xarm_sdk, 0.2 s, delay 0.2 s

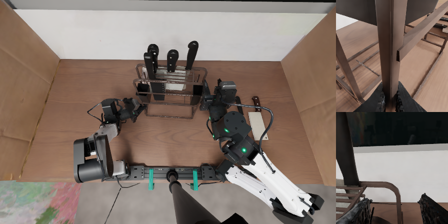R 290 -123 439, 100 8 2, 8 -100 -1, 43. L 334 156 141, 52 -81 -26, -84 -54 0, 11. Camera -8 39 895, 38 -1 -93, 0 -100 1
right.set_servo_cartesian([290.2, -123.0, 438.9, -25.7, -88.6, -150.0])
right.set_gripper_position(400)
left.set_servo_cartesian([333.7, 156.4, 140.5, -179.5, -74.8, -58.0])
left.set_gripper_position(101)

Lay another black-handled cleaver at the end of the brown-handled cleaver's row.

right.set_servo_cartesian([304.6, -81.8, 451.2, 5.3, -83.9, -187.7])
right.set_gripper_position(409)
left.set_servo_cartesian([332.8, 156.5, 137.4, -182.8, -74.7, -54.8])
left.set_gripper_position(0)
